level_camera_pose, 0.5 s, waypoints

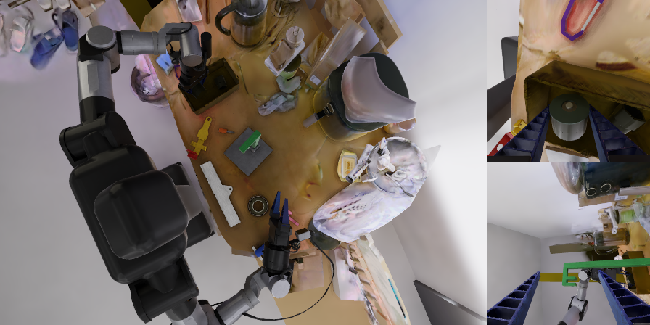R 133 1054 -49, 16 -20 97, -14 96 23, 88. L -184 1284 380, -10 98 -19, 70 20 69, 56. Camera 1347, 1 100 6, 100 -1 0
R533763238516480597486596523088 L454821345490598481570520569056

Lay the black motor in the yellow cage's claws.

R533763238516480597486596523089 L455817346491598481570520569015
